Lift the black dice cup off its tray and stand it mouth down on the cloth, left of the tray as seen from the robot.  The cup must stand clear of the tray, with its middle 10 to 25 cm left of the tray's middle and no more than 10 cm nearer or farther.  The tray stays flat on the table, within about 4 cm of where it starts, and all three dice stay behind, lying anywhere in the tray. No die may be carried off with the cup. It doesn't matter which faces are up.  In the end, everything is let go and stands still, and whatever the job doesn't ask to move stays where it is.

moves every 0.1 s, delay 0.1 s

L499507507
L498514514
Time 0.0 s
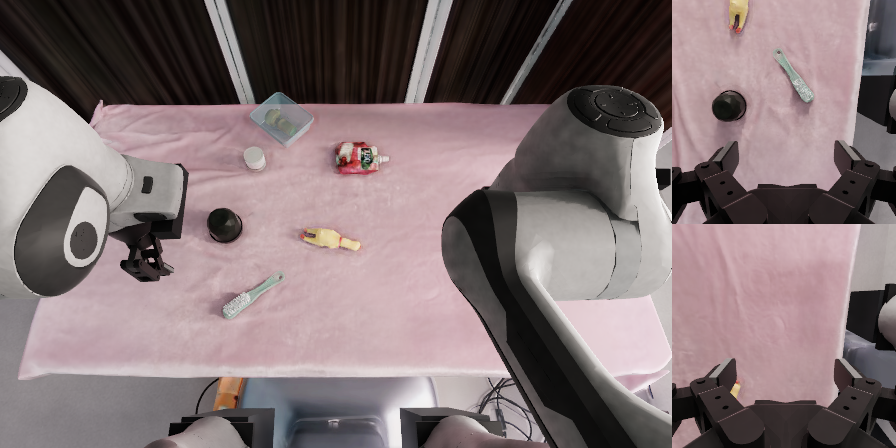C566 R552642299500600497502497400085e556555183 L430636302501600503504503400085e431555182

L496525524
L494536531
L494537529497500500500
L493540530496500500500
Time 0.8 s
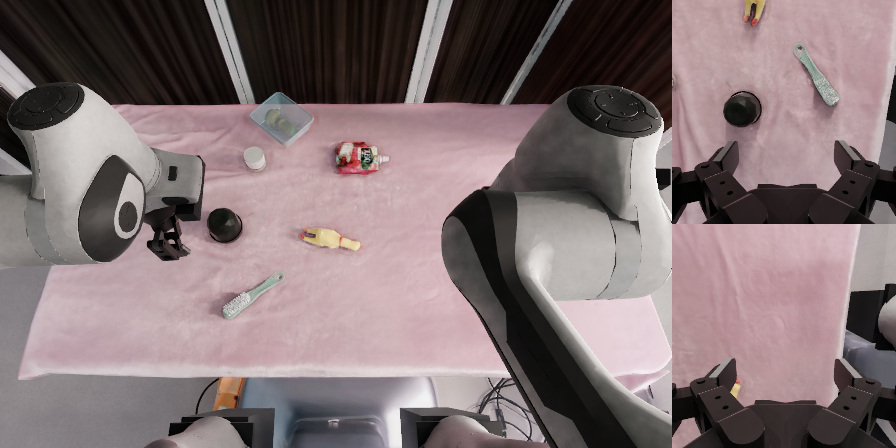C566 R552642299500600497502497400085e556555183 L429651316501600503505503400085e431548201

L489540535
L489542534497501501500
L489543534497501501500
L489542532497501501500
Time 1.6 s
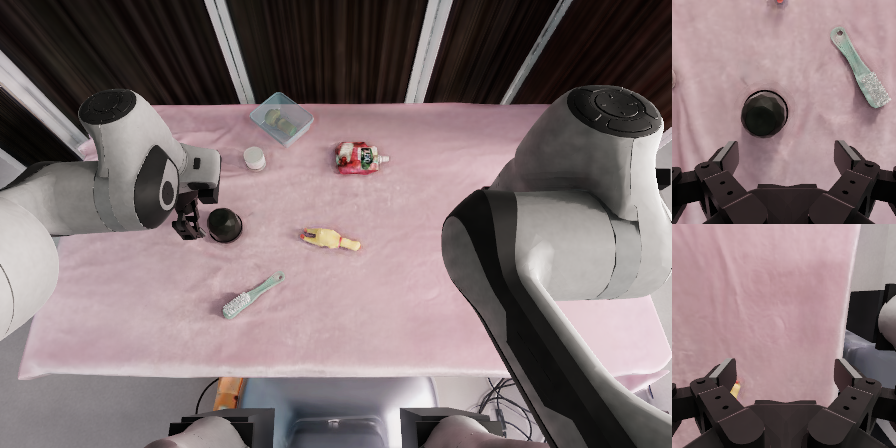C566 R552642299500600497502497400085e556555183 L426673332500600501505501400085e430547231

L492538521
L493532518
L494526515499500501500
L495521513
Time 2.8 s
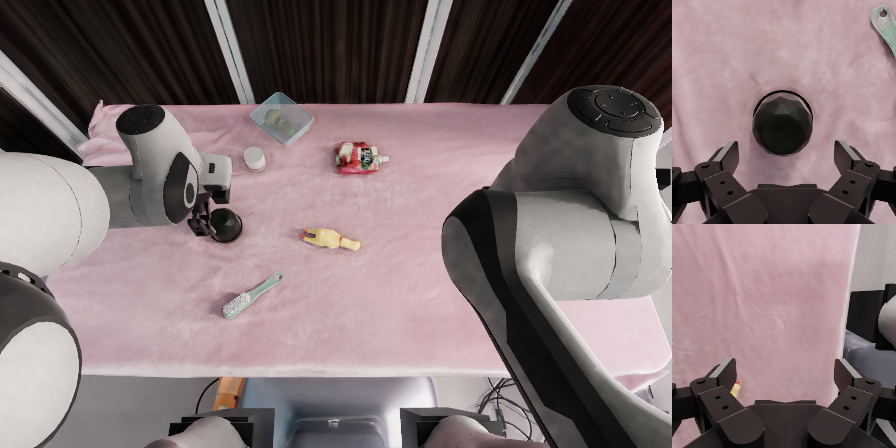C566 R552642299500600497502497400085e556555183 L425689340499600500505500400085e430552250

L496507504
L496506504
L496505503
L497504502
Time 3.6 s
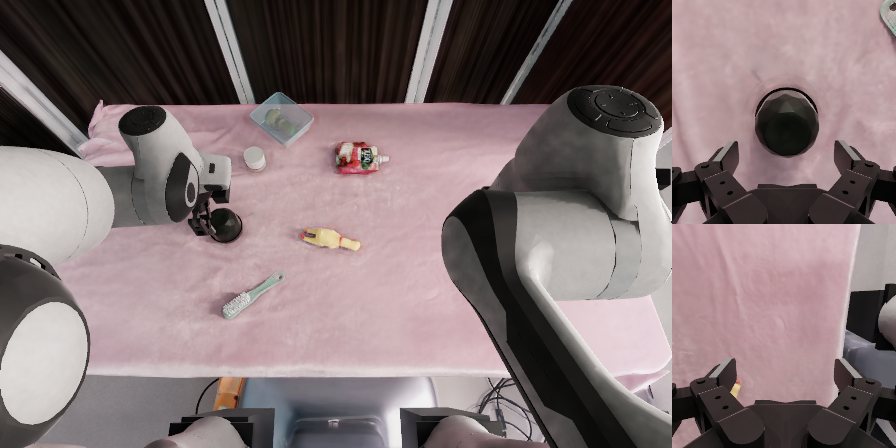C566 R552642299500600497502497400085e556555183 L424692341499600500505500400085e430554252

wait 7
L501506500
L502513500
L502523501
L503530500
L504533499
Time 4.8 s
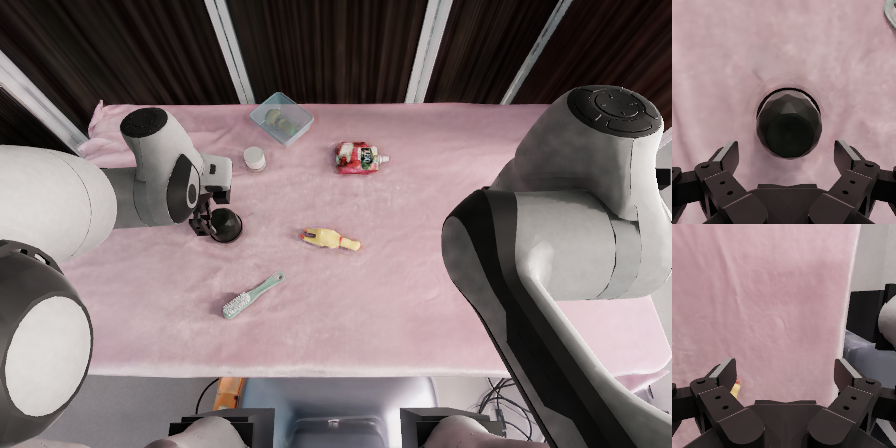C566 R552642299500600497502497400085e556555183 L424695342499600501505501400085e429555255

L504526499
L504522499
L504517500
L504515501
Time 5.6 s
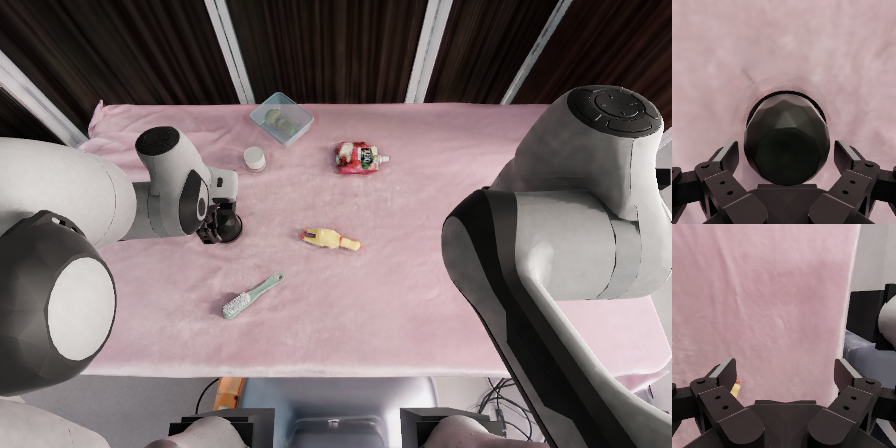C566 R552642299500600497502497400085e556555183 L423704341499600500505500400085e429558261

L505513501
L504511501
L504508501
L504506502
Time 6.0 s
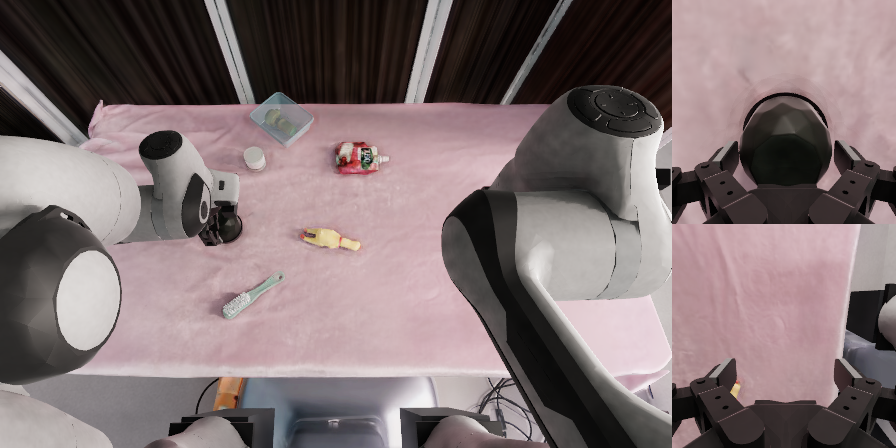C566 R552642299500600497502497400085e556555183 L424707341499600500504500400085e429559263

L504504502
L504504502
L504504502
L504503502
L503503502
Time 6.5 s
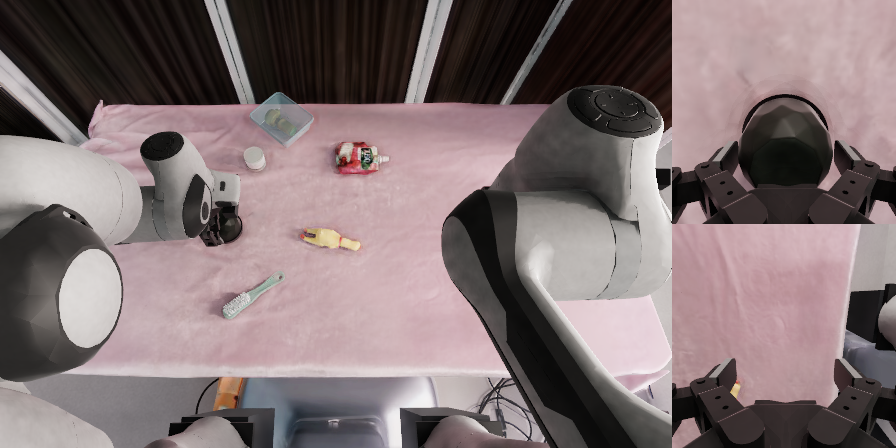C566 R552642299500600497502497400085e556555183 L424707341499600500504500400085e429560263

L501502501
hold
hold
hold
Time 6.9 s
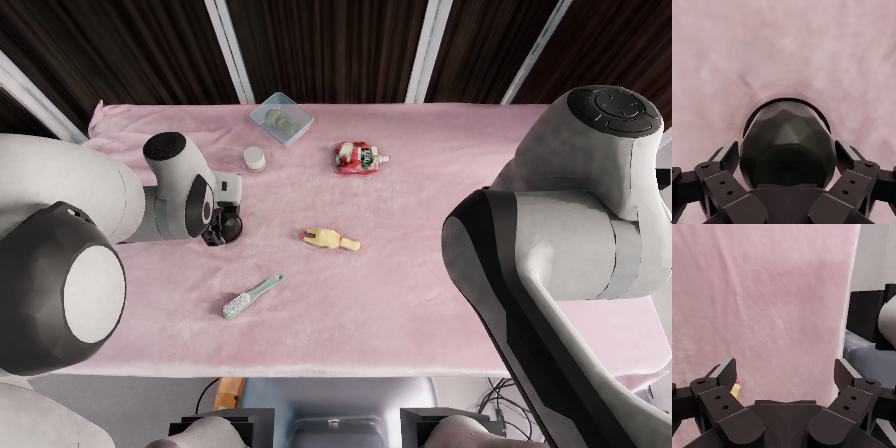C566 R552642299500600497502497400085e556555183 L424708341499600500504500400085e430560264

hold
hold
L500499500500500499460
L500499500500500499460
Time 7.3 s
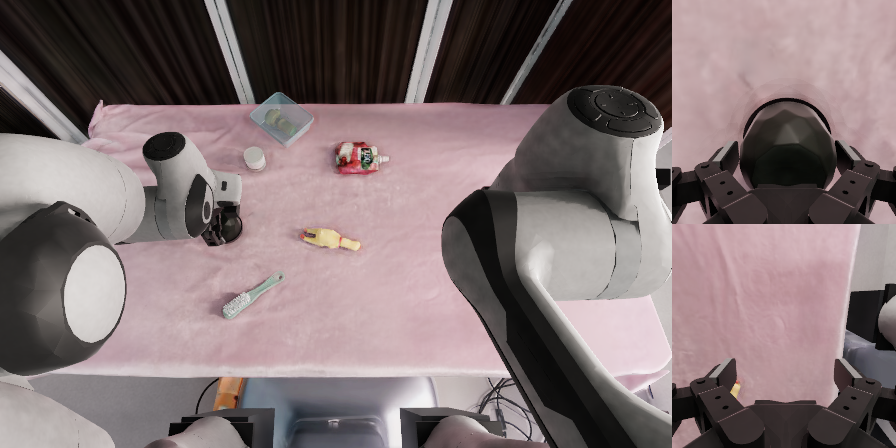C566 R552642299500600497502497400085e556555183 L425708341499600500505500400082e430560264

L500499500500501500460
L500499499499501500460
L500500499499501500460
L500500499499501500460
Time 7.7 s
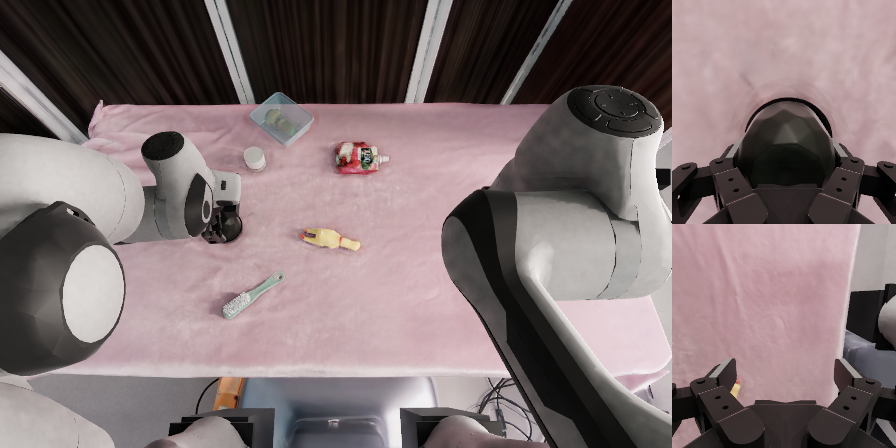C566 R552642299500600497502497400085e556555183 L424708341500600500505500400069e429560264

hold
hold
hold
hold
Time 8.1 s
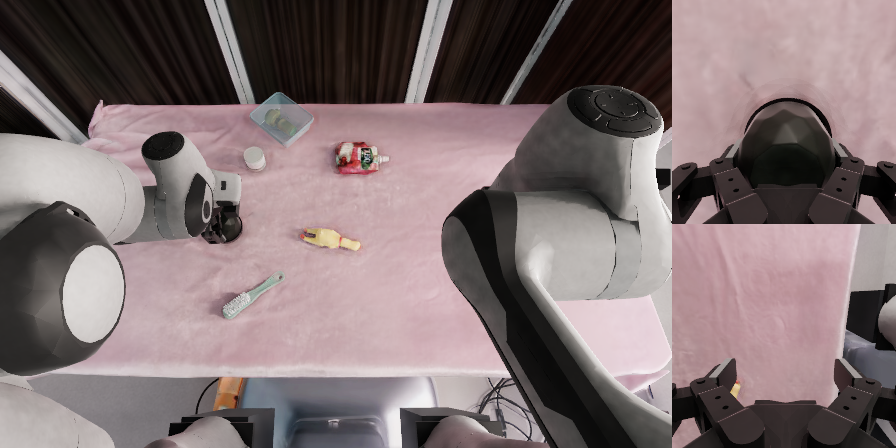C566 R552642299500600497502497400085e556555183 L425708341500600500504500400069e429560264

L500494499
L500488500
L500478500
L499468499
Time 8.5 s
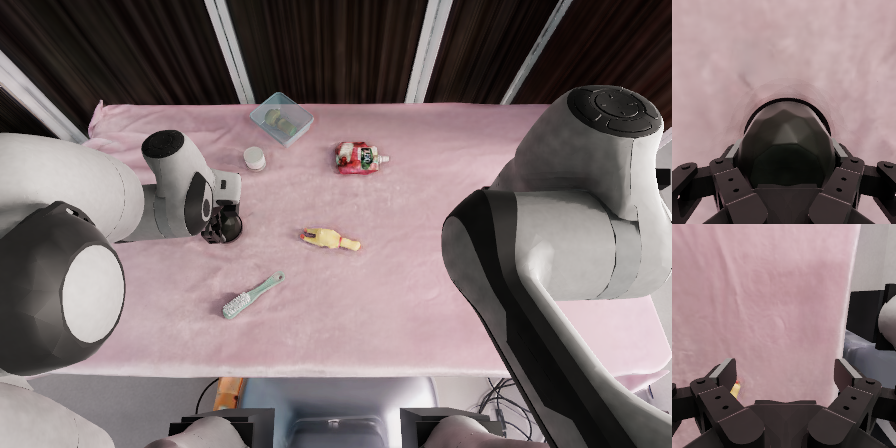C566 R552642299500600497502497400085e556555183 L425707341500600499504499400069e429560264

L496464498
L492463496
L492473495
L494483494
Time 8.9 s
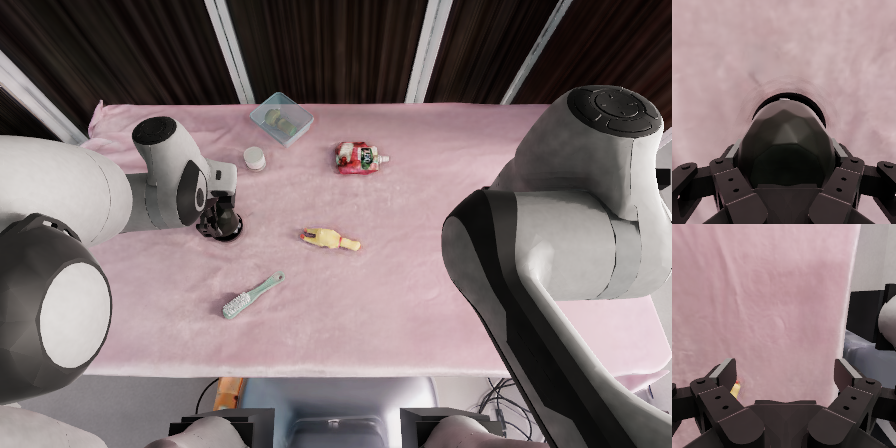C566 R552642299500600497502497400085e556555183 L424700342500600499504499400069e429557260

L496491493
L498496492
L499497492
L499496493
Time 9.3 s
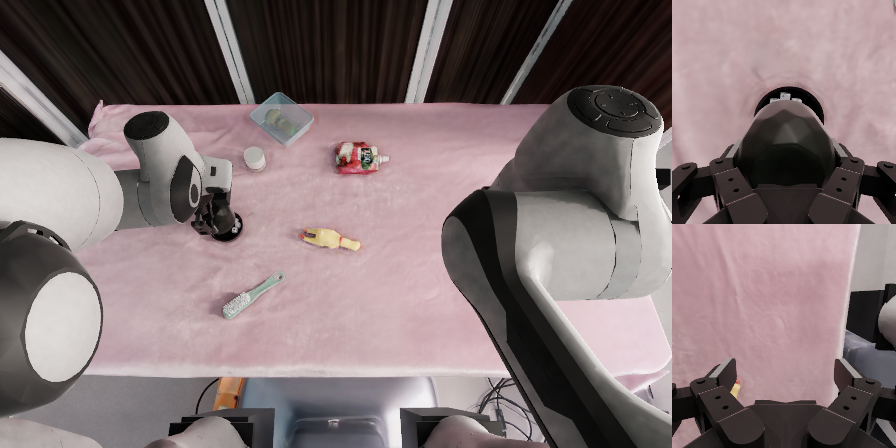C566 R552642299500600497502497400085e556555183 L423698342500600499505499400069e429556257

L499495495
L499495497
L499497499
hold
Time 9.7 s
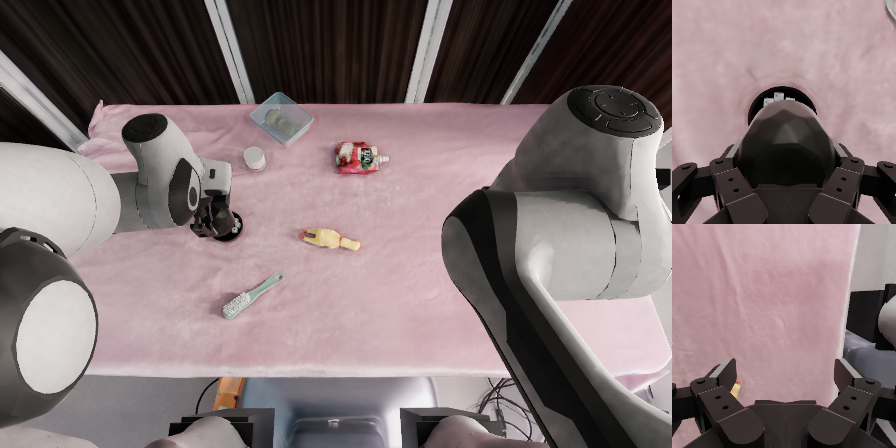C566 R552642299500600497502497400085e556555183 L423696340500600499505499400069e429555256

hold
L500502502
L501502502
L501502502
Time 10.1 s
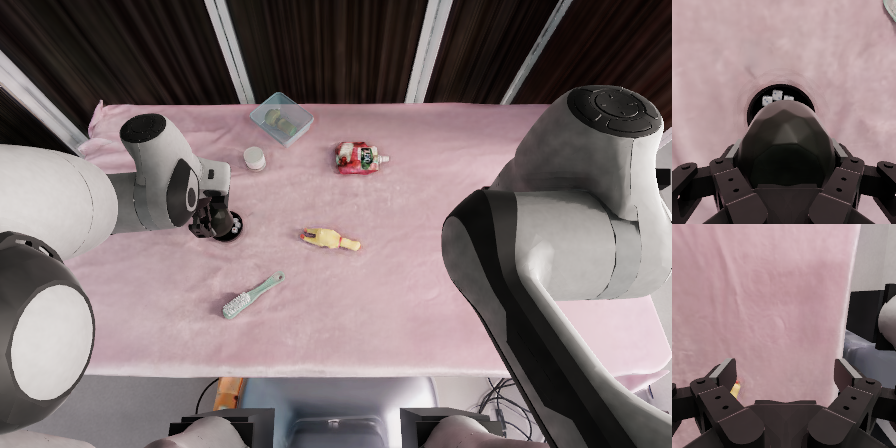C566 R552642299500600497502497400085e556555183 L422696340500600499504499400069e429555255

L501502502
L500502502
L500502502
L499502502
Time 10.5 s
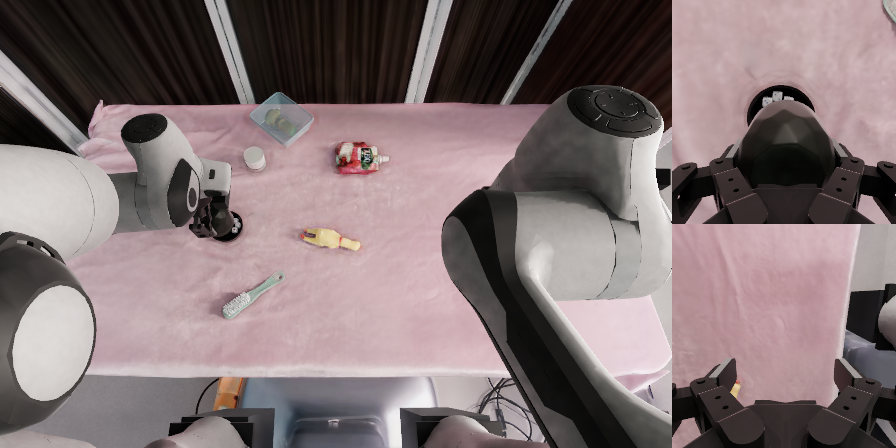C566 R552642299500600497502497400085e556555183 L423696340500600499504499400069e429555255

L500502502
L490502500
L480501498
L467500495
L456499493
L460499493
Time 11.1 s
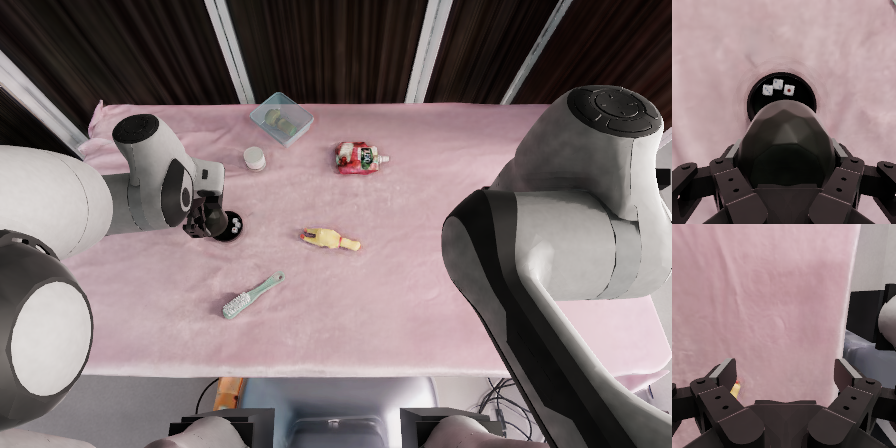C566 R552642299500600497502497400085e556555183 L416696340499600499505499400069e428555255

L458499492
L458499491
L460499491
L458503491
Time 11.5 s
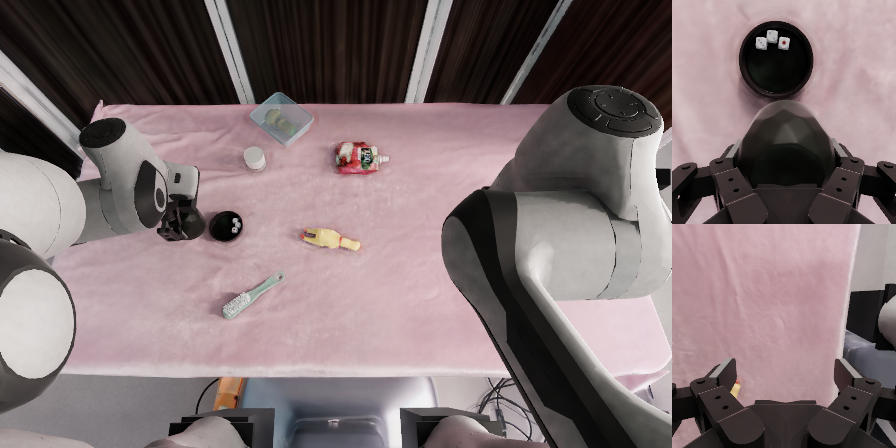C566 R552642299500600497502497400085e556555183 L403696337498600499505499400069e424555255

L458507492
L467508494
L474516496
L482520499
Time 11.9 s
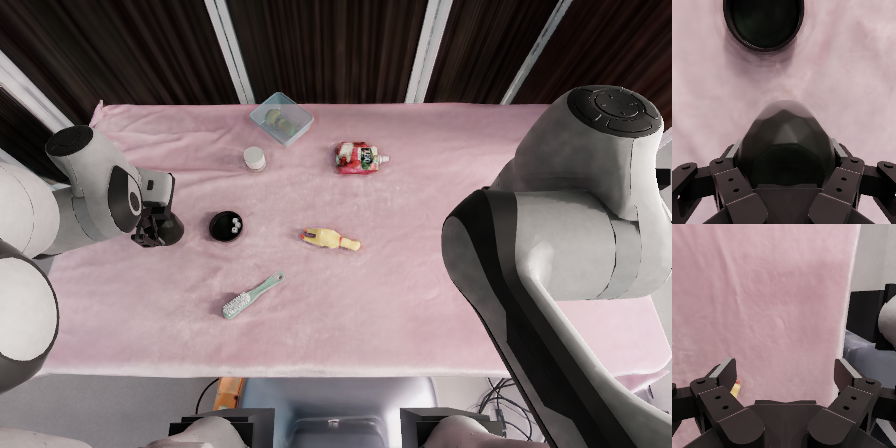C566 R552642299500600497502497400085e556555183 L392697335498600499505499400069e422555255

L486523501
L491518503
L494516504
L496514506
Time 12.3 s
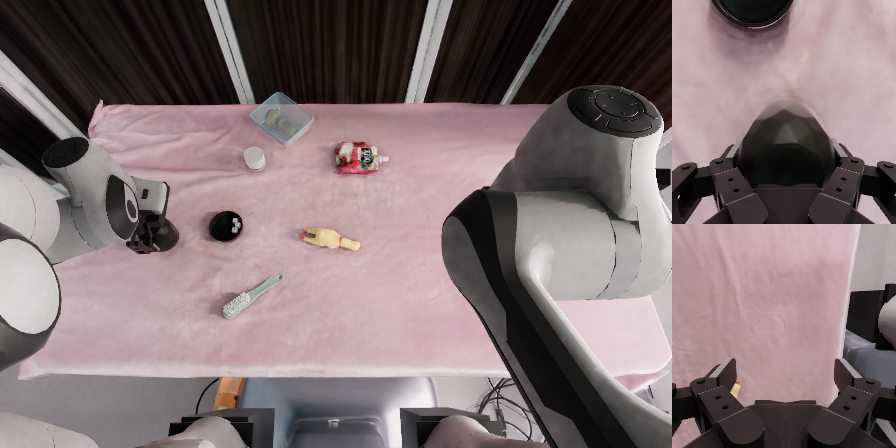C566 R552642299500600497502497400085e556555183 L388702333497600499504499400069e420557258

L498513506
L498513506
L498511505
L498511506501500497490
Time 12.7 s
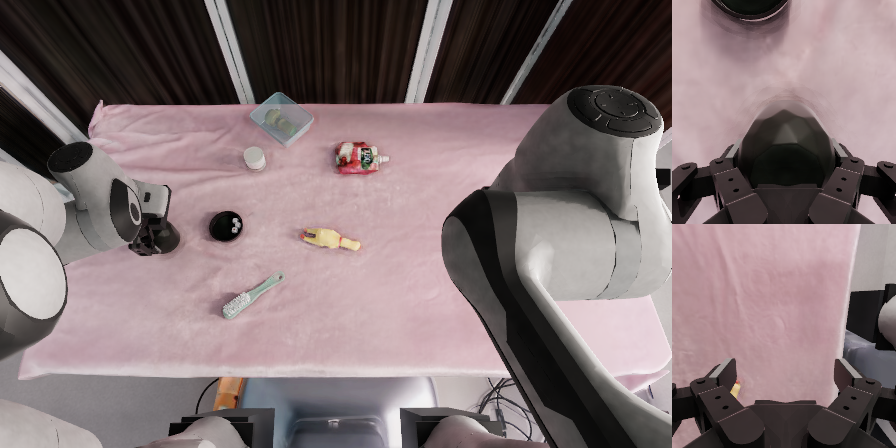C566 R552642299500600497502497400085e556555183 L388706333497600499504499400069e419559261

L499511506501500497490
L499511506501500497490
L500508506501500497490
L500506506501500497490
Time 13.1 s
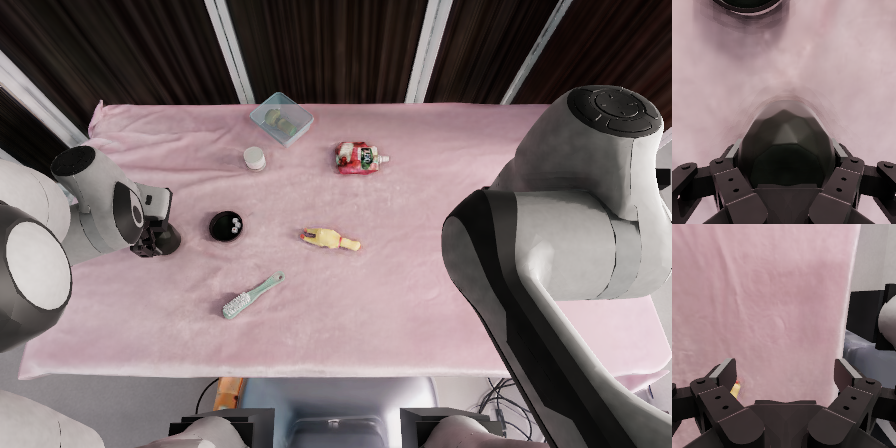C566 R552642299500600497502497400085e556555183 L387708333497600499504499400069e419560262

L501503506501499497490
L501502506501499497490
L501502506501499497490
L501502506501499497490
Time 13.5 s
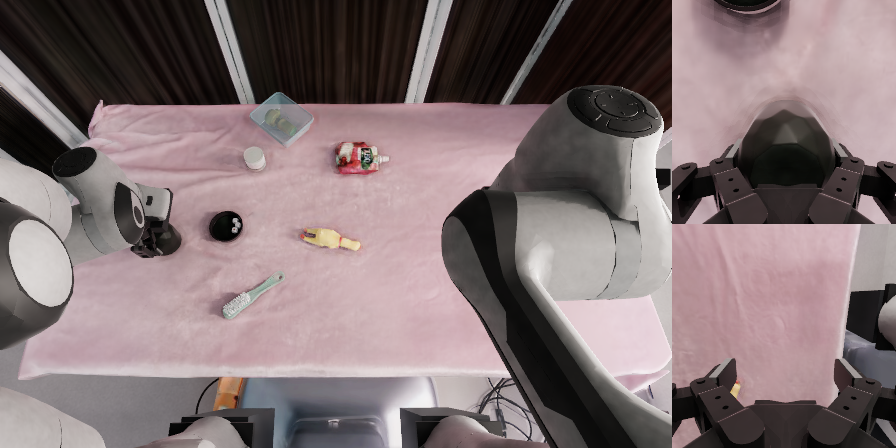C566 R552642299500600497502497400085e556555183 L387708333497600499504499400069e418561263

L500502505
L499502503
hold
hold
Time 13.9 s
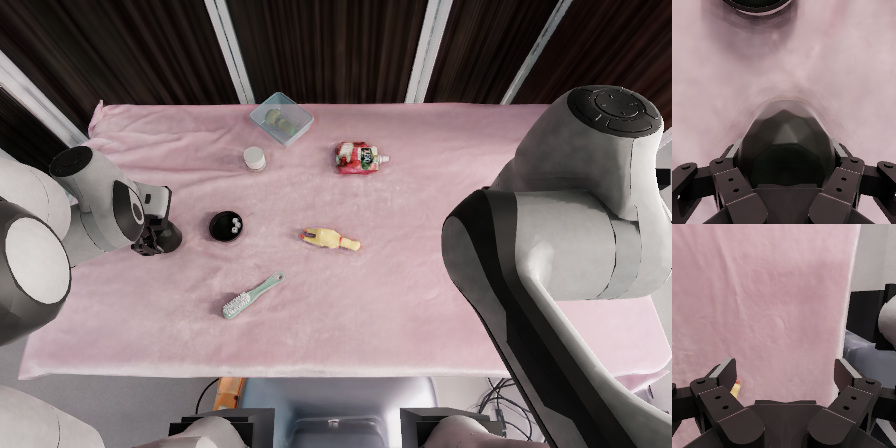C566 R552642299500600497502497400085e556555183 L387709335499600500505500400069e418561263

L501501499
L501501498
L501501498
L501501498
L501501498
L501501498
L501501498
L501501498
L501501498499500500516
L501501498499500500516
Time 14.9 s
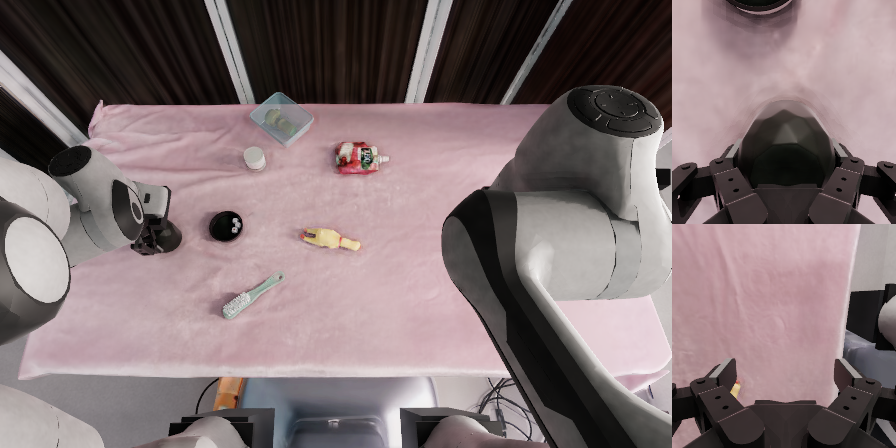C566 R552642299500600497502497400085e556555183 L387709335500600500505500400069e417561264

L501501498500500500516
L501501500500500500510
L500498502
L499496504
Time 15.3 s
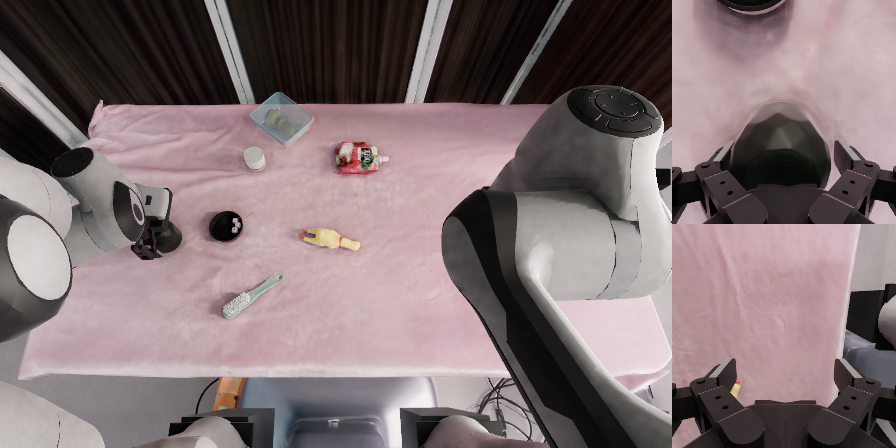C566 R552642299500600497502497400085e556555183 L387710333500600498505498400085e417562264

L499495504
L499495504
L500496502
L500497501
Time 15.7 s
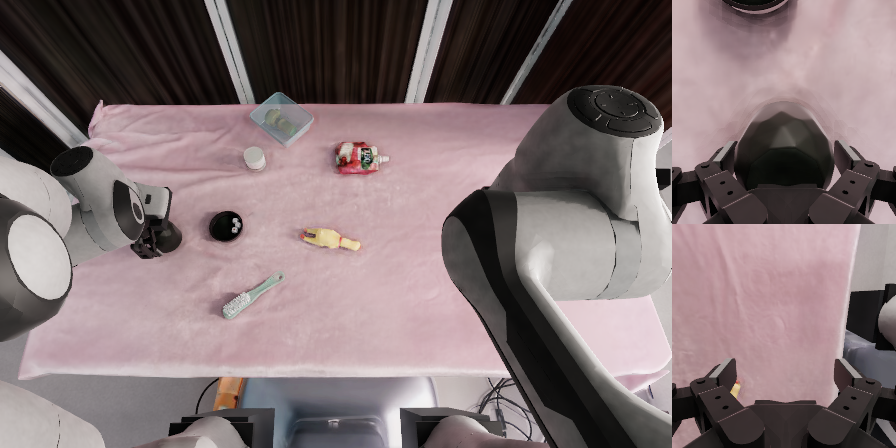C566 R552642299500600497502497400085e556555183 L387710334500600499505499400085e417562264

L501497500
L501488499
L501479499
L501464498
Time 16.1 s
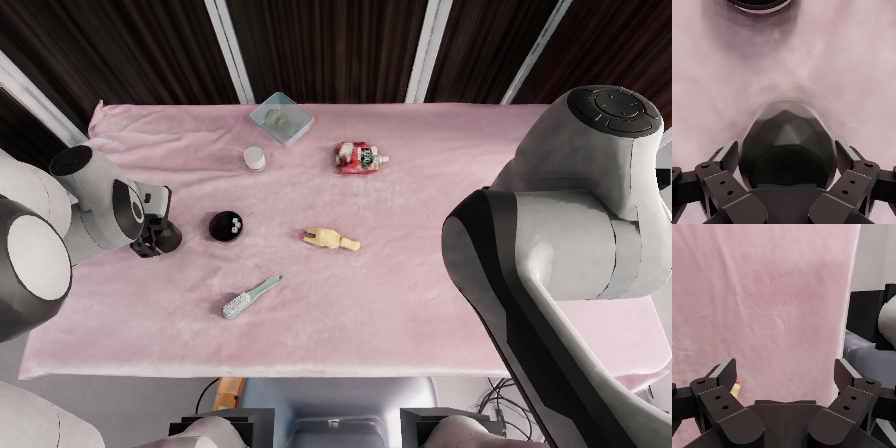C566 R552642299500600497502497400085e556555183 L387709335500600500505500400085e417561263

L502452495
L504441491
L504435487
L508435479
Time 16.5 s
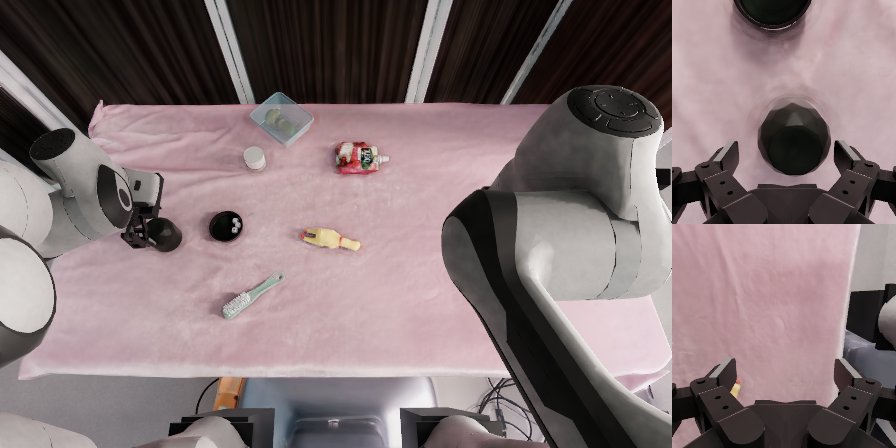C566 R552642299500600497502497400085e556555183 L388694337501600501504501400085e420556254

L512437472
L513449470498499502500
L513459470498499503500
L507477475498499503500
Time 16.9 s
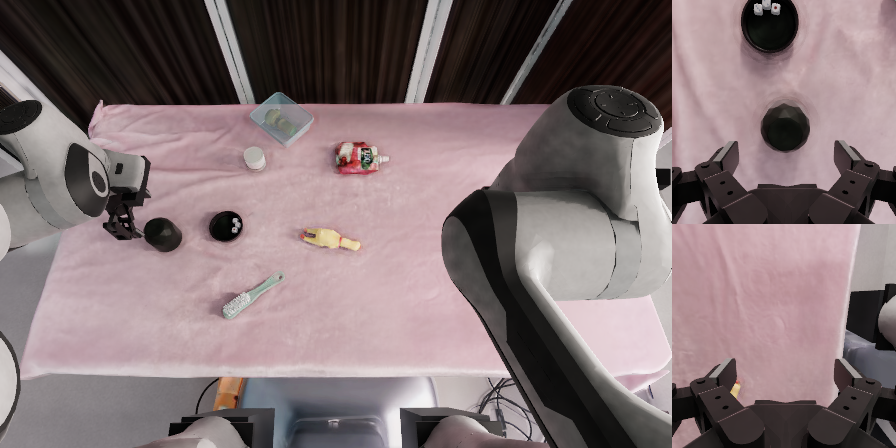C566 R552642299500600497502497400085e556555183 L392676333502600502503502400085e423550241

L503490481497499503500
L499499485497499502500
L497503489497499502500
L496503490497499503500
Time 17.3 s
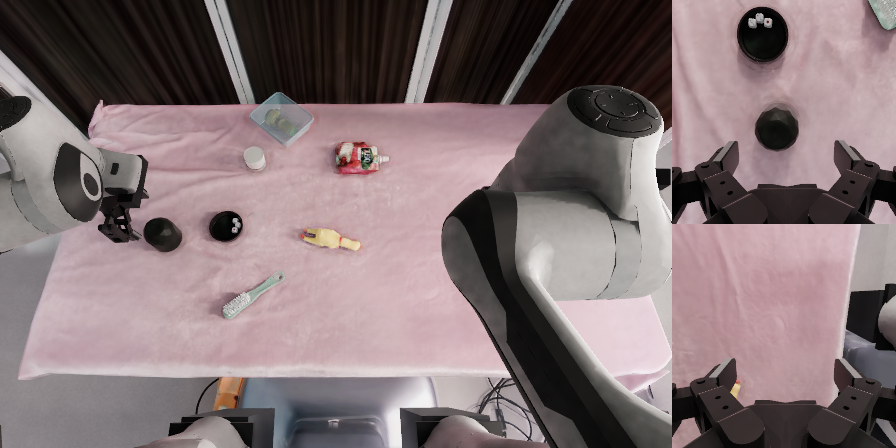C566 R552642299500600497502497400085e556555183 L393673331502600502503502400085e425548234

L496502491497499503500
L497501493498499502500
L499500495
L499499497
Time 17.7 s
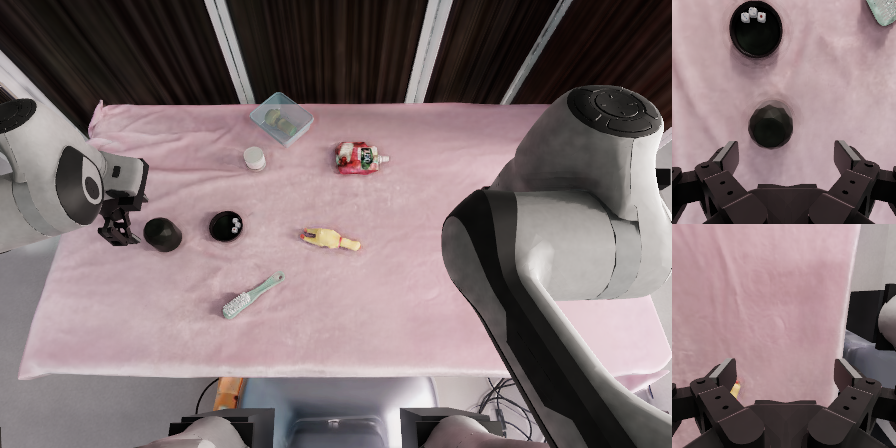C566 R552642299500600497502497400085e556555183 L393674329500600500504500400085e425548234

L500499498
hold
hold
hold
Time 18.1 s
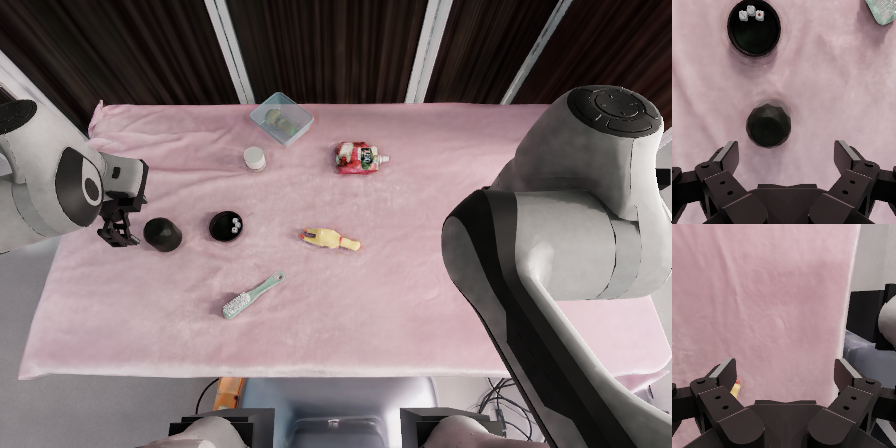C566 R552642299500600497502497400085e556555183 L392674328500600500504500400085e425548234

hold
hold
hold
hold
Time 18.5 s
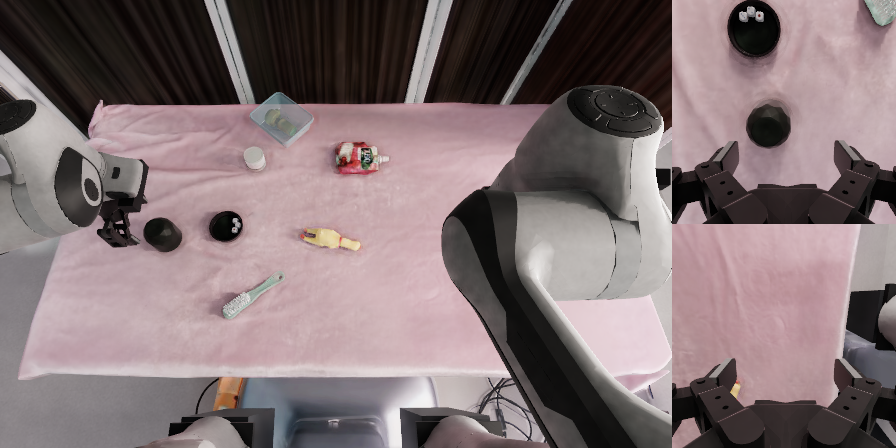C566 R552642299500600497502497400085e556555183 L393674328500600500504500400085e425548234

hold
hold
hold
hold
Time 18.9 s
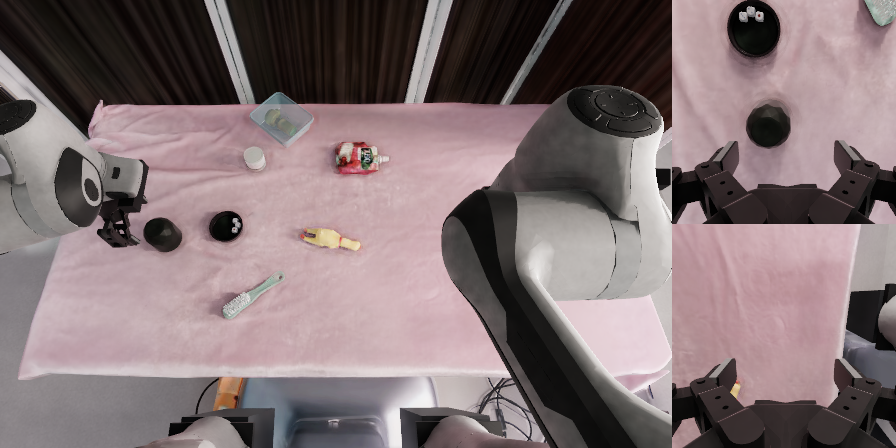C566 R552642299500600497502497400085e556555183 L393674328500600500504500400085e425548234

hold
hold
hold
hold
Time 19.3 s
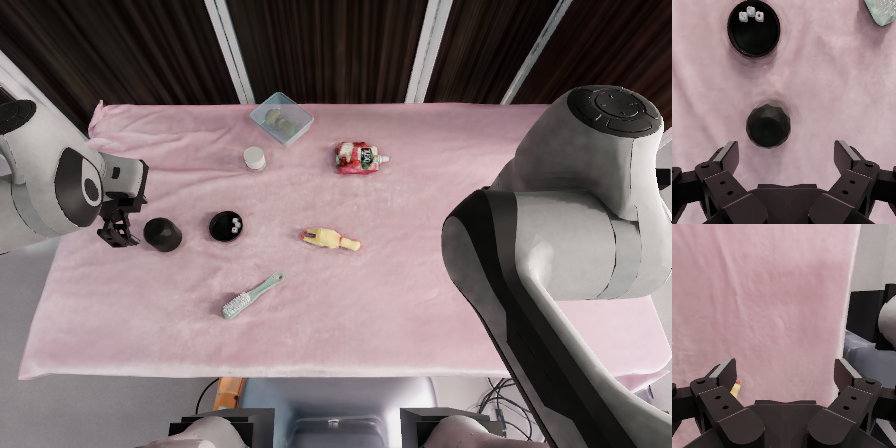C566 R552642299500600497502497400085e556555183 L393674328500600500504500400085e425548234

hold
hold
hold
hold
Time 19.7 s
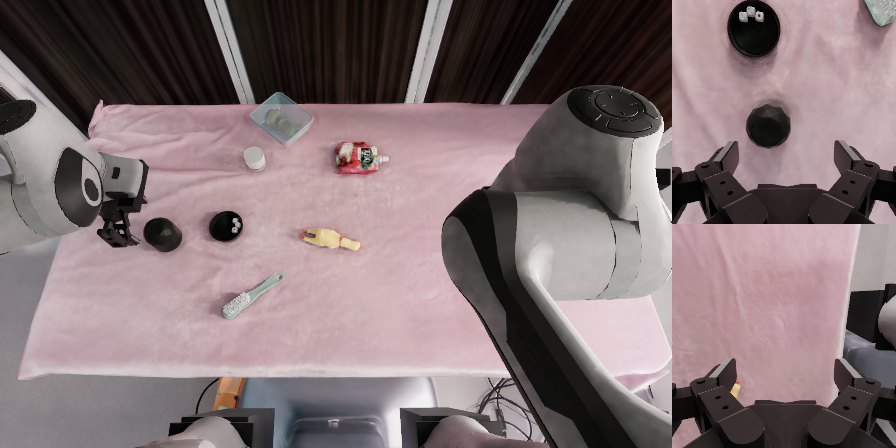C566 R552642299500600497502497400085e556555183 L393674328500600500504500400085e425548234

done
